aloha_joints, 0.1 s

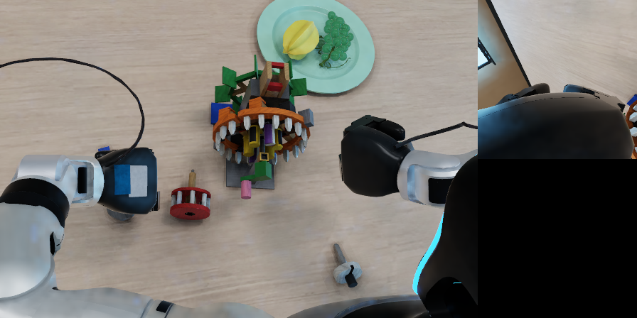R joints -87 -71 80 -36 -63 -15 37, 275 -122 175, 46 -63 -62, 7 72 -69, 17, tips -33 73 132, -33 96 124, -59 42 53. L joints -51 79 -58 15 84 -36 48, 243 254 75, 12 30 -95, -10 -94 -32, 23, tips 25 68 118, 25 99 120, 54 44 49. Camera 6 210 728, 41 -20 -89, -6 -98 19
[-0.883, 1.377, -1.017, 0.261, 1.459, -0.635, 0.832, 0.25, 0.025, 0.068, 0.118, 0.025, 0.099, 0.120, 0.054, 0.044, 0.049, -1.519, -1.239, 1.401, -0.621, -1.108, -0.257, 0.643, 0.18, -0.033, 0.073, 0.132, -0.033, 0.096, 0.124, -0.059, 0.042, 0.053]

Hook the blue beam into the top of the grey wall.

[-0.837, 1.335, -0.992, 0.332, 1.402, -0.555, 0.853, 0.32, 0.025, 0.068, 0.118, 0.025, 0.098, 0.120, 0.054, 0.044, 0.049, -1.474, -1.460, 1.397, -0.674, -1.168, -0.299, 0.438, 0.25, -0.033, 0.074, 0.132, -0.033, 0.095, 0.124, -0.059, 0.042, 0.053]
